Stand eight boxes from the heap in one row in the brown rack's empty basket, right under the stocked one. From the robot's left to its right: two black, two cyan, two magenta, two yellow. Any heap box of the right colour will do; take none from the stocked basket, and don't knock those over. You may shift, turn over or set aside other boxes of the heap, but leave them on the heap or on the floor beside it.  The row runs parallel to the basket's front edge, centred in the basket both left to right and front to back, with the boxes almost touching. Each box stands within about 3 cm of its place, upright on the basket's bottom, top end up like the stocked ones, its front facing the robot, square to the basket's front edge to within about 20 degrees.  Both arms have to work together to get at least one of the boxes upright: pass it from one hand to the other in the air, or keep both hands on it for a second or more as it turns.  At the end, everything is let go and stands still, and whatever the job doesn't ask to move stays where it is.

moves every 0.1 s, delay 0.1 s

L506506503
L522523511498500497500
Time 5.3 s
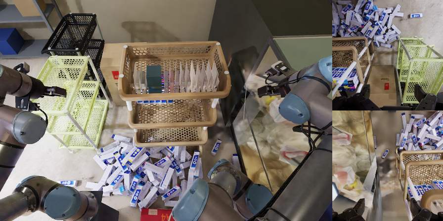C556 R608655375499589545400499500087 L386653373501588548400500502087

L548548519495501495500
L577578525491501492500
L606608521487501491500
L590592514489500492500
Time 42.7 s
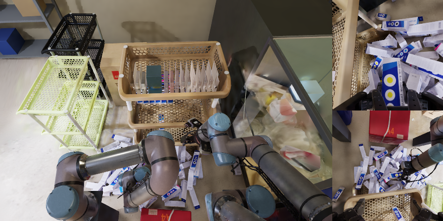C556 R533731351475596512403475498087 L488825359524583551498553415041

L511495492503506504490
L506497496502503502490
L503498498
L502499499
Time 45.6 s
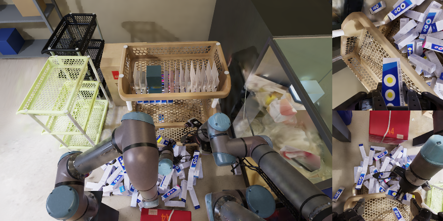C556 R533731351475596512403475498087 L504786379506567574435559451041

L530509521505510511490
L541512530507513516490
L551514537508516521490
L558515544510518525490
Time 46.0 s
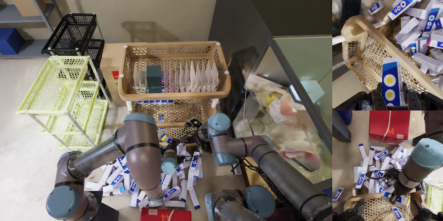C556 R533731351475596512403475498087 L511787383506565576428555459041

L562516548511519528490
L563516552511519530490
L561515553511519532490
L557514553511518532490
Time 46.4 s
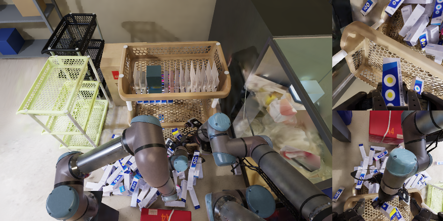C556 R533731351475596512403475498087 L527791394505559581412541476041

L552512551510516532490
L545511547509514530490
L537509541508512527490
L529507534506509522490
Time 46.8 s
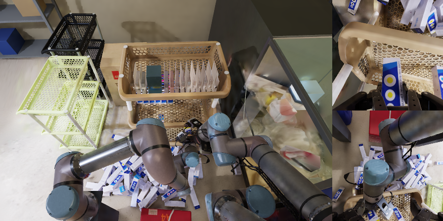C556 R533731351475596512403475498087 L541793405503552586402518492041

L520506525504507517490
L512504517503504511490
L506503510502502507490
L502503506501501504490
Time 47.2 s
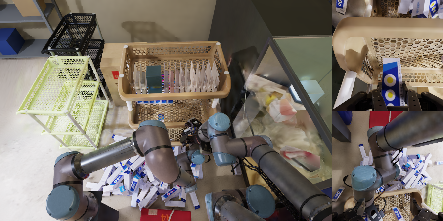C556 R533731351475596512403475498087 L547794412501548588400504499041

L500503503
L499502502
L498502501
L498502501
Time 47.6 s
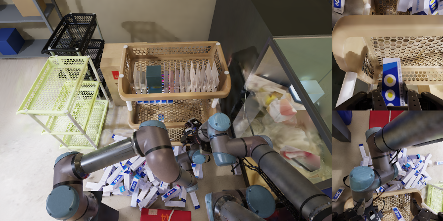C556 R533731351475596512403475498087 L548795413500547588400501500041

L498502501
L498502501
L498502501
L498502501
L498502501
L498502500
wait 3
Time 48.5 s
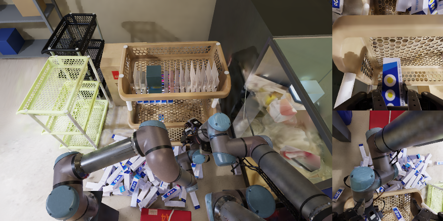C556 R533731351475596512403475498087 L547795413500547588400501500041

hold
L501504504499500499490
L501508509
L501511514498500499490
L502513517497500499490
L502514518497499500490
L502515519497499500490
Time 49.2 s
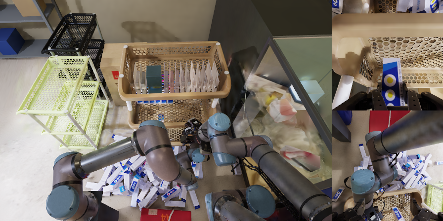C556 R533731351475596512403475498087 L547798416500548588400501499041

L502516519497499500490
L502514517
L501514517497500500490
L501514517
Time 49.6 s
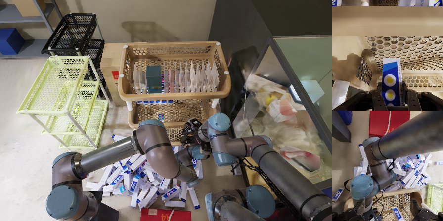C556 R533731351475596512403475498087 L547801420499550586400501499040

L501514518497500500490
L501514519497499499490
L501515519497499499490
L501515520497499499490
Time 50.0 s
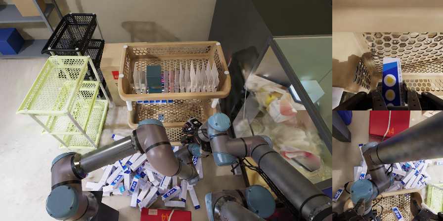C556 R533731351475596512403475498087 L548805424499552585400501498040

L501514518
L501513517
L501512516498500500490
L501511512
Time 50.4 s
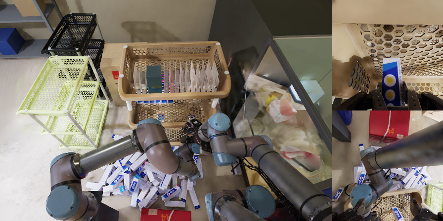C556 R533731351475596512403475498087 L548808428499554584400502498040

L501509509
L501507506499500500514
L501505503499500500512
L501503502500500500512
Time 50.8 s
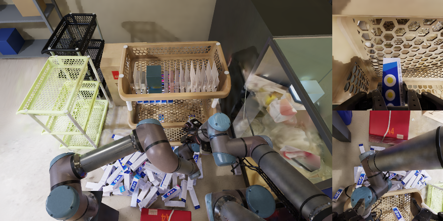C556 R533731351475596512403475498087 L548811431499555583400502498040

L500501501500500500512
L500500501500500500509
L500500500
L501499494500500500512
